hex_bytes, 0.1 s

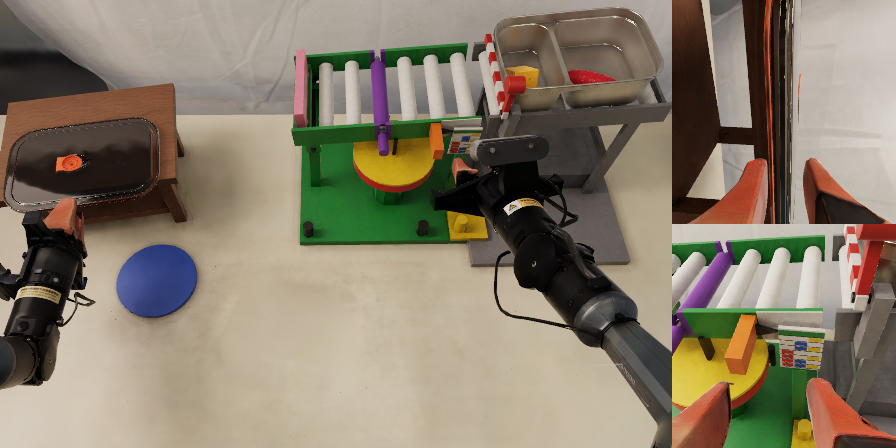R 188 610 453, -16 43 89, 99 3 16, 43. L -381 686 425, -3 10 99, 0 -100 10, 20. Camera 849, 0 86 51, 100 0 0

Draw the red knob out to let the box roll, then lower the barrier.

8DF86E7FD7B97527FB9247FB801800800800800D0A
